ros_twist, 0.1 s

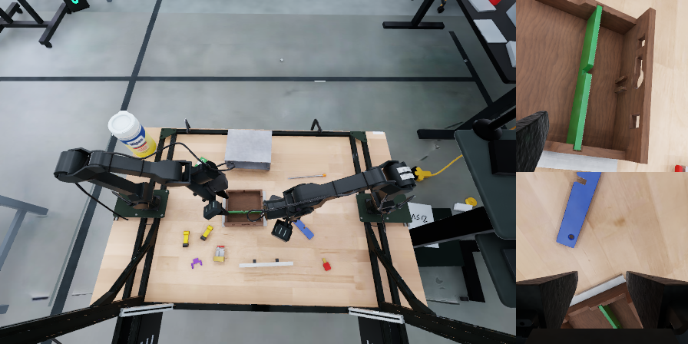R -69 -86 98, -1 11 -99, -90 42 5, 49. L -26 139 116, -28 -61 -74, -88 -15 45, 79. Camera -243 14 920, 40 1 -92, 2 -100 0

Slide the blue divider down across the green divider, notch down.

right_twist: {linear: {x: -0.047, y: -0.142, z: 0.002}, angular: {x: -0.17, y: 0.04, z: -0.70}}
right_gripper: {position: 0.050}
left_twist: {linear: {x: -0.019, y: -0.010, z: 0.026}, angular: {x: 0.24, y: 0.20, z: 0.64}}
left_gripper: {position: 0.080}
